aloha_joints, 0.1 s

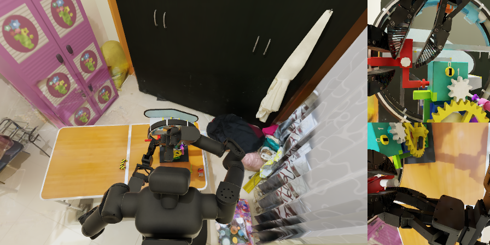R joints -65 -24 69 -105 34 -18 76, 414 99 334, 21 40 -89, -7 92 40, 28. L joints 17 38 -34 -128 -74 34 4, 435 140 326, 97 -23 1, 1 0 -100, 30. Camera -142 -42 1521, 52 -1 -85, 2 -100 2
[0.305, 0.666, -0.599, -2.234, -1.286, 0.590, 0.068, 0.28, -1.130, -0.419, 1.197, -1.833, 0.586, -0.321, 1.335, 0.27]

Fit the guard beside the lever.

[0.306, 0.666, -0.599, -2.233, -1.285, 0.589, 0.069, 0.29, -1.131, -0.424, 1.194, -1.842, 0.580, -0.318, 1.344, 0.27]
